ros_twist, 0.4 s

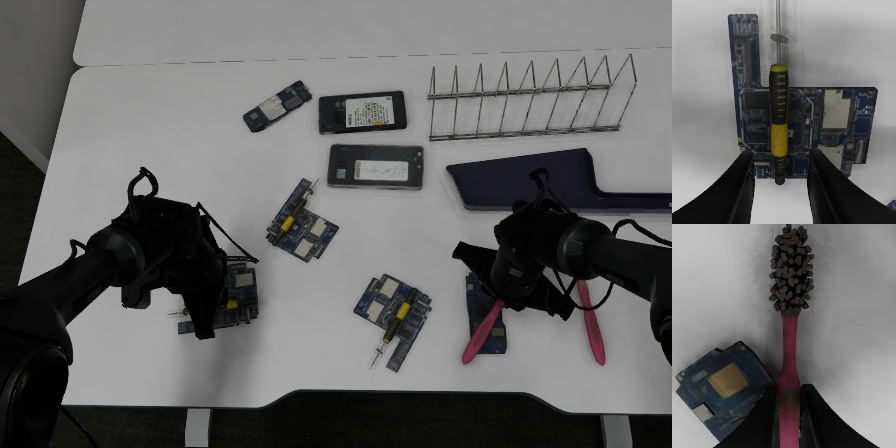R 270 -155 21, 1 -2 -100, -54 -84 1, 12. L 256 244 61, -1 0 -100, 99 16 -1, 28. Camera -4 4 858, 41 9 -91, 4 -100 -8

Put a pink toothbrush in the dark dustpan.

right_twist: {linear: {x: 0.062, y: -0.016, z: 0.097}, angular: {x: 0.06, y: -0.06, z: -0.30}}
right_gripper: {position: 0.000}
left_twist: {linear: {x: 0.000, y: 0.000, z: 0.000}, angular: {x: 0.00, y: 0.00, z: 0.00}}
left_gripper: {position: 0.028}
